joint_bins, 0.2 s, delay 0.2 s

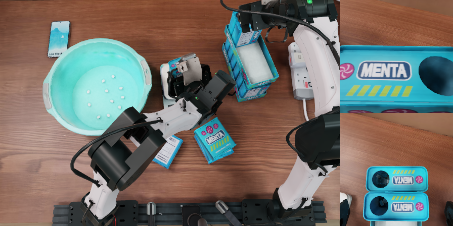R joints 6 114 114 -53 -7 -8, 513 -184 241, 57 17 -80, 27 -96 -1, 88. L joints -47 119 71 -4 -55 -47, 417 11 100, 84 30 -45, 35 -94 2, 80. Camera 25 43 903, 30 1 -95, -1 -100 -2

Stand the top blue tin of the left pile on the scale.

128 128 128 128 128 128 255 128 128 128 128 129 128 111
